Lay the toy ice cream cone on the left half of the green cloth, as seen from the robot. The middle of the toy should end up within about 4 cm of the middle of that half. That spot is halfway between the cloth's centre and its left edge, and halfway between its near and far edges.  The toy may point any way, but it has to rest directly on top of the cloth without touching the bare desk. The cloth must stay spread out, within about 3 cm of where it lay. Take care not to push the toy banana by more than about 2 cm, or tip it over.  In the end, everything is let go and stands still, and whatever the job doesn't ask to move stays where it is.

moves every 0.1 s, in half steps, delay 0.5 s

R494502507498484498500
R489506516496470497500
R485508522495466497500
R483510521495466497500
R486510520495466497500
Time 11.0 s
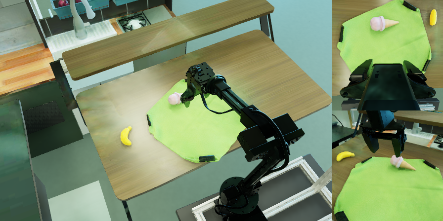C554 R520680389500597525412512453056

R488510520495466497500
R487512522495468497500
R488512520493468494500
R488514520493466494500
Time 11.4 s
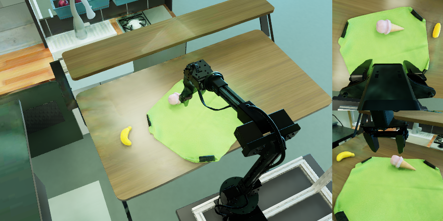C554 R518681392497597523424513436056

R488514520493466496500
R488512518493466496500
R488514518493466496500
R488514518493468496500
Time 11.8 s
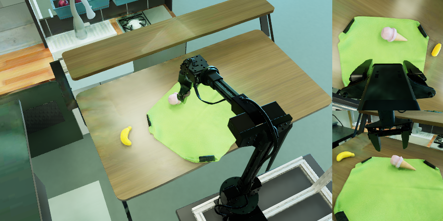C554 R515682396495598521444514419056

R488516518493468496500
R488516518495466497500
R488516518495466497500
R489518516493466494500
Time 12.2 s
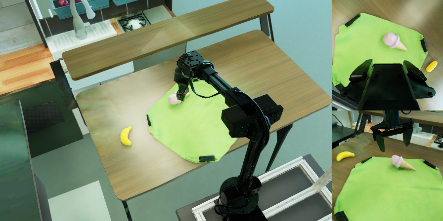C554 R512684399494599516468513406056

R489518516493466494500
R489520516493466496500
R489520516493466496500
R489524512493466494500
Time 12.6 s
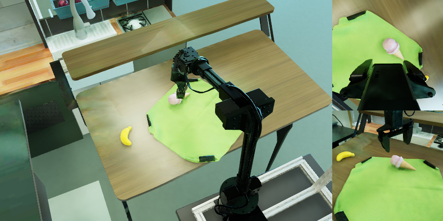C554 R510686402494599512493511401056

R490522510495468497500
R493516507496480497500
R495514503496486497500
R498516500496484497500
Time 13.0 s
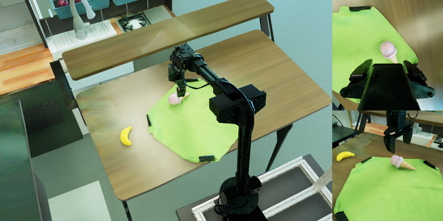C554 R509689406496600507519507402056

R498518500496484497500
R498518500496484499500
R498518498496486499500
R498512498498492500500
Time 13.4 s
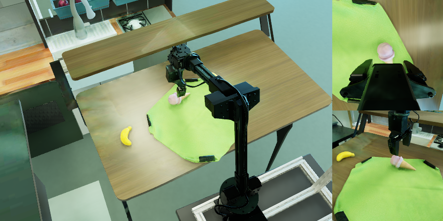C554 R508692408497600504536505407056

R498506500
R498504500
R498504500
R498506498
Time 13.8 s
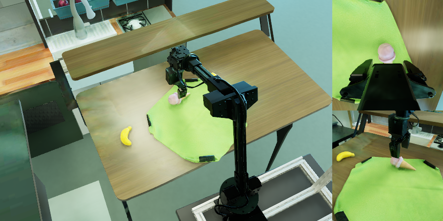C554 R508694408498600501545502411056

R498504498
R498504500
hold
hold
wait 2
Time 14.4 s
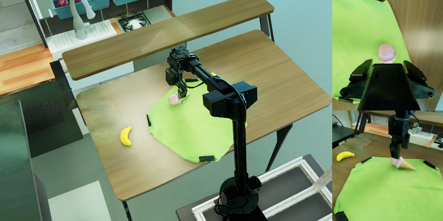C554 R508695408498600501547502412056

R498506500500490498500
R498514500500482498500
R498518500500478500500
R498518500500478500500
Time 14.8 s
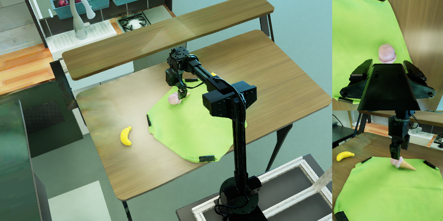C554 R508696407499600500547501412056

R500524500500490500500
R500528500
R500528498
R500522498
R500518498
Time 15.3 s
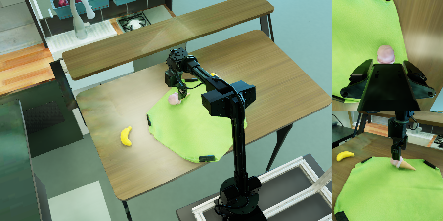C554 R508697408498600501559502419056

R500518500
R500518500
R500518500
R500514498
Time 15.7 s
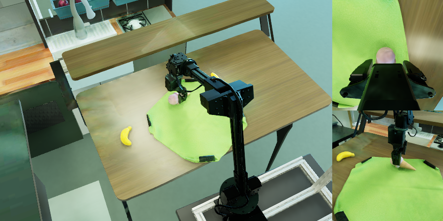C554 R508702408499600501561502421056

R500508498
hold
hold
hold
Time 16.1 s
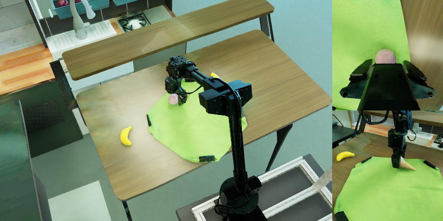C554 R508705408499600501561502421056

R500502500500500500464
R500500500500500500464
R500500500500500500477
R500500500500500500481
R500500500500500500481
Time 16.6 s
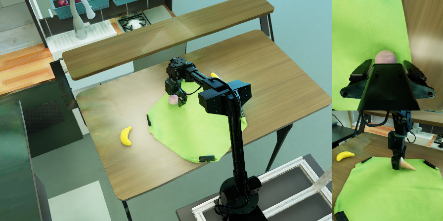C554 R508706408499600501561501421056

R500500500500500500481
R500454488
R501408476
R499428484
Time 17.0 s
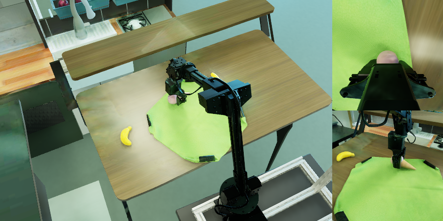C554 R508706408499600501561501421039

R496464499
R500490500
R500494498
R500494498
R500494500
hold
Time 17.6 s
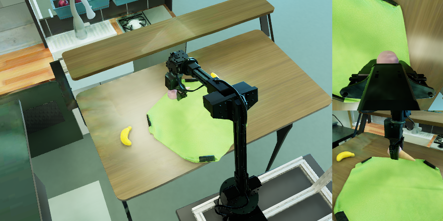C554 R507696405498600502562502421039

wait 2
R500494469
R500488441
R499482433
R499488434
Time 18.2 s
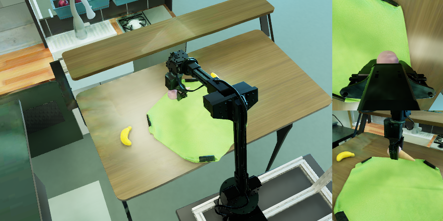C554 R508696405499600501562502421039

R497498432
R497504434
R498518449
R499528463
R500530471
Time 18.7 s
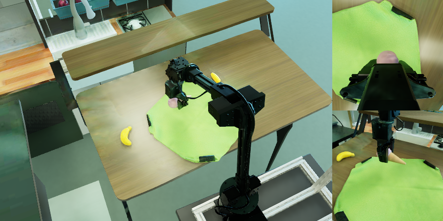C554 R508695394500600498562499421039

R498524477
R499520484
R500510492
R498510498
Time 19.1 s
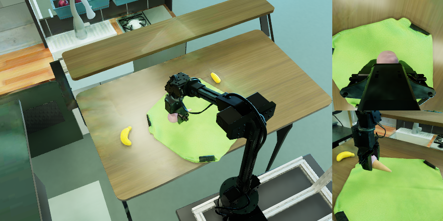C554 R508698382500600499562499422039

R500514500
R500516500
R500516500
R500516500
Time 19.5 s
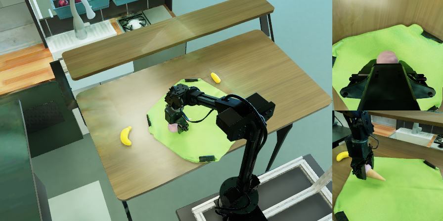C554 R508702377500600499562499422039

R500518500
R500512500
R500506500
hold
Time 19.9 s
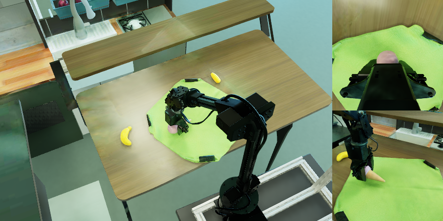C554 R508704377499600501562501422039

hold
hold
hold
hold
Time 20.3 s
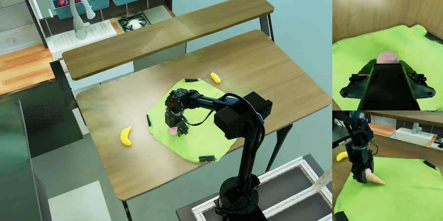C554 R508706377499600501562501422039

hold
hold
R500500500498500500517
R500500500498500500517
R502500500500500500513
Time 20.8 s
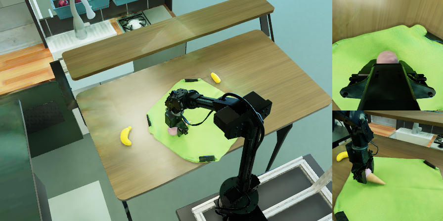C554 R508706377499600501562501422039

hold
hold
hold
hold
R500462502
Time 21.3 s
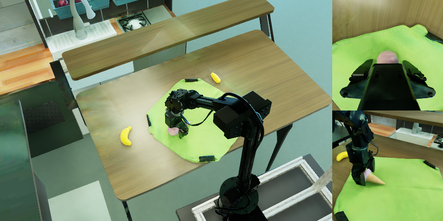C554 R508707377499600500562501422054

R500424502
R500406502
R494400507
R497440504
R497478504
R500494500
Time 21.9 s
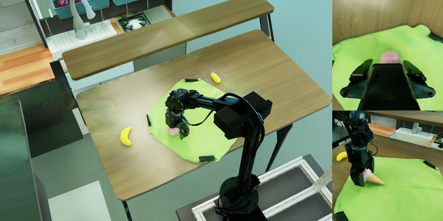C554 R508704376501600498562498422055

R500496500
R500496500
R500496500
hold
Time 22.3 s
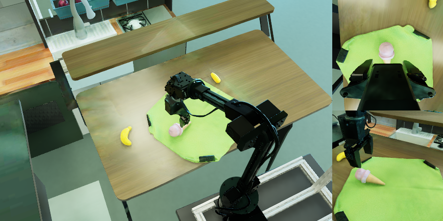C554 R508690377499600499562500421055

hold
hold
hold
hold
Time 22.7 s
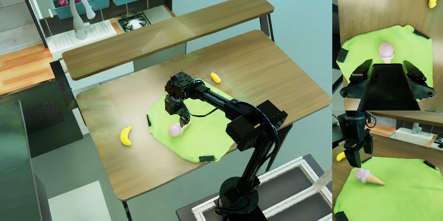C554 R508690377499600499562500421055

hold
hold
hold
hold
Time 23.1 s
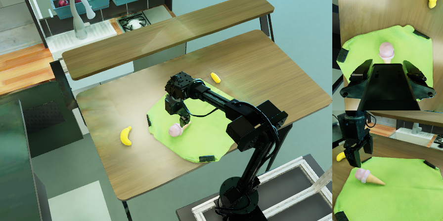C554 R508689377499600499562500421055

hold
hold
hold
hold
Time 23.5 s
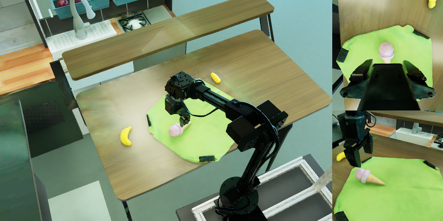C554 R508689377499600500562500421055

done
